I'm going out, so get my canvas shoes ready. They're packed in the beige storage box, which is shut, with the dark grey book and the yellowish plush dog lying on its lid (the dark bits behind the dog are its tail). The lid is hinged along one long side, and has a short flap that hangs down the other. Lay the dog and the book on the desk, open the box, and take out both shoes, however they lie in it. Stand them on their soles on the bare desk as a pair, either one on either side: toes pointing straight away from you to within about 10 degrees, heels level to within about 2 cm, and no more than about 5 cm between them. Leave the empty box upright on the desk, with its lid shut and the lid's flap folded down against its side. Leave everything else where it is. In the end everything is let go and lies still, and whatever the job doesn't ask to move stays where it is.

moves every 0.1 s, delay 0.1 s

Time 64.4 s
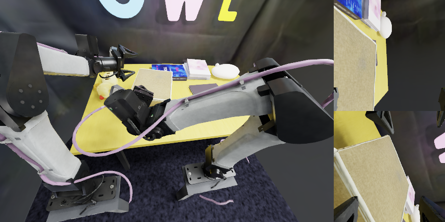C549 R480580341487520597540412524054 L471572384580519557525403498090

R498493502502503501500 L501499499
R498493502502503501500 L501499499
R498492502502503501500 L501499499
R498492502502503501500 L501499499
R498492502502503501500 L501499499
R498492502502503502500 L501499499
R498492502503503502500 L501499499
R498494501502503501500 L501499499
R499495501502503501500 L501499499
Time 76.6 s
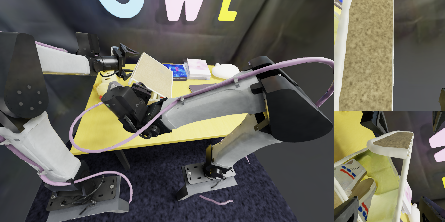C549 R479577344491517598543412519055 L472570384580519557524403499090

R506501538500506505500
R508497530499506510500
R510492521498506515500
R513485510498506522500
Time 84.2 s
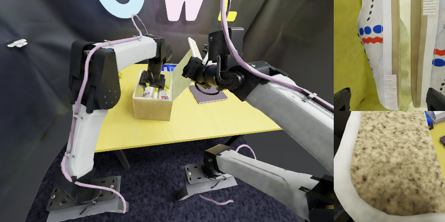C549 R530562355480547586590544497055 L489603372489596525599513493067

L493512502
L494508502
L493508501
L493506502
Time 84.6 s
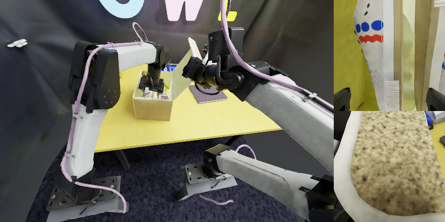C549 R530562355480547586590544497055 L489608372488596523599514493067

L493506501500498500500
L493505501
L494503501
L494502500
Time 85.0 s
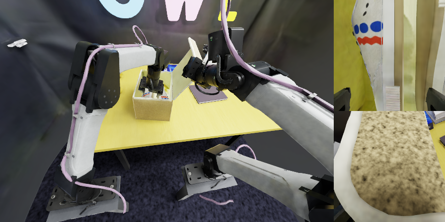C549 R530562355480547586590544497055 L488610373488596524599514494067

L493501499
L493501499
L493501499
L493501499
L493501499
L493501498
L494501498
L493501498
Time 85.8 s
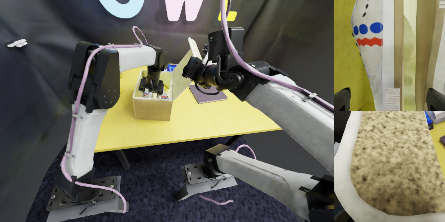C549 R530562355480547586590544497055 L488611373488596524599514494067

L494500499
L494500499
L494500499
L494500499
L494500499
L494500498
L495500498
L497499498
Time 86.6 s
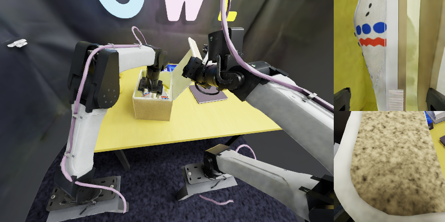C549 R530562355480547586590544497055 L487611373488596523599514495067

L499498499
L499498499
L500497499
L499497499
L499497499
L499498499
L499497499
L499497499
L501500502502500499500
L502502506504500498500
L500511505503500499500
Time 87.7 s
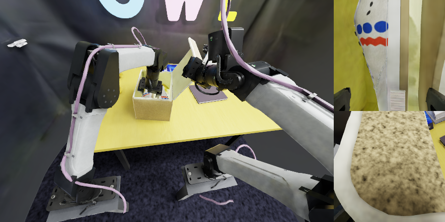C549 R530562355480547586590544497055 L487612373488596523599514495067

L498516503
L497521502
L496521501502500499500
L498512504
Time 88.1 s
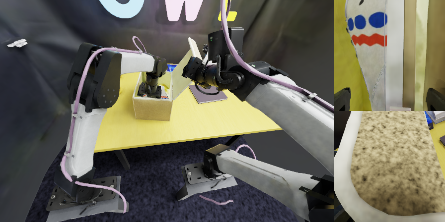C549 R530562355480547586590544497055 L485620372487597522599514495067

L500507506503501499500
L500506505503501499500
L499508503
L498510500
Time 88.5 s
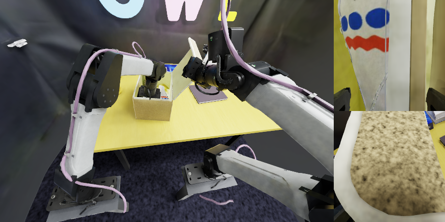C549 R530562355480547586590544497055 L485624372487596523599514496067

L498507501
L500504502
L500504502500501500500
L499505501
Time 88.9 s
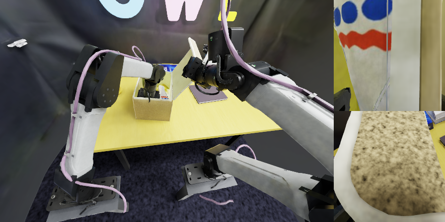C549 R530562355480547586590544497055 L484627372487596523599514496067

L499507501
L499507500
L499507500
L499506499
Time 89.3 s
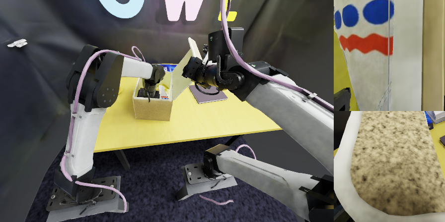C549 R530562355480547586590544497055 L484627372488596524599514497067

L499505499
L499505499
L500505499
L500505499
L500505499
L500505499
L500505499
L500505499
L500505499
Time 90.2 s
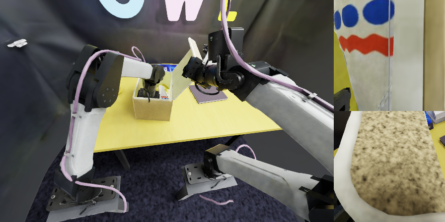C549 R530562355480547586590544497055 L484627372488596524599514496067

L500505499
L500505499
L499503499
L500502499
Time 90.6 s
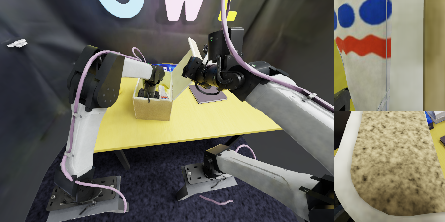C549 R530562355480547586590544497055 L484628372487596523599514496067

hold
hold
L500501499500500500460
L500501499500500500460
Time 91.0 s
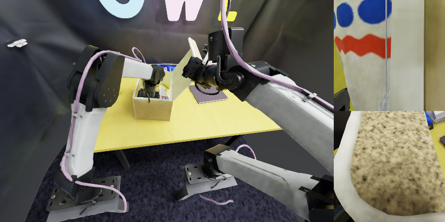C549 R530562355480547586590544497055 L484628372487596523599514495059

L499500499500500500460
L500501499500500500460
L500501499500500500460
L499497494497500501490
